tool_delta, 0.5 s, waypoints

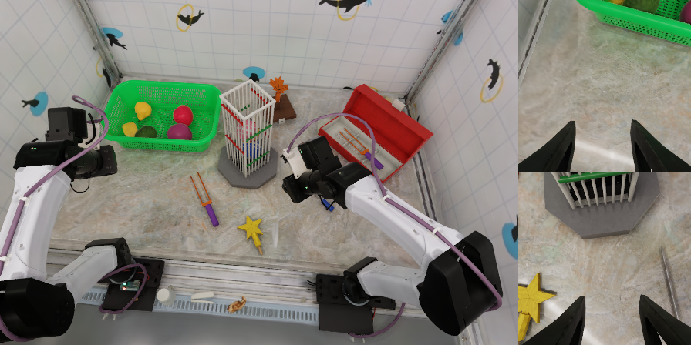R 104 702 392, -34 84 42, 83 5 55, 40. L -381 643 411, -14 86 50, 97 3 24, 40. Camera 829, 2 85 52, 100 -2 0

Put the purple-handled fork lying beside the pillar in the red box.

R513456521489507507501 L511510491491507508499
